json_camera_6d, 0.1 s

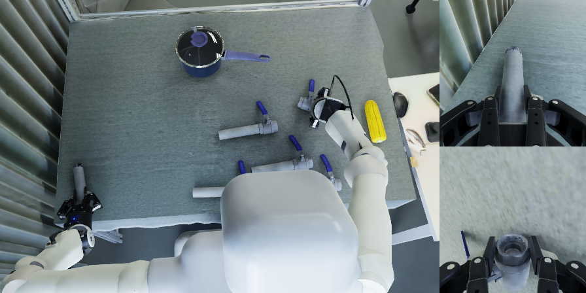R 333 -140 1373, 4 -17 99, -30 94 17, 43. L -455 149 1286, -23 -61 76, 96 -26 8, 33. Camera 1277, -1 -33 -94
{"right": {"position": [0.333, -0.140, 1.373], "rotation": [0.955, 0.298, 0.015, -0.296, 0.940, 0.169], "gripper": 0.043}, "left": {"position": [-0.455, 0.149, 1.286], "rotation": [-0.144, -0.748, -0.648, 0.963, -0.257, 0.082], "gripper": 0.033}}

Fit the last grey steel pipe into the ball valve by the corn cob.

{"right": {"position": [0.331, -0.141, 1.373], "rotation": [0.956, 0.291, 0.018, -0.290, 0.942, 0.169], "gripper": 0.000}, "left": {"position": [-0.455, 0.149, 1.286], "rotation": [-0.143, -0.746, -0.651, 0.963, -0.257, 0.083], "gripper": 0.000}}
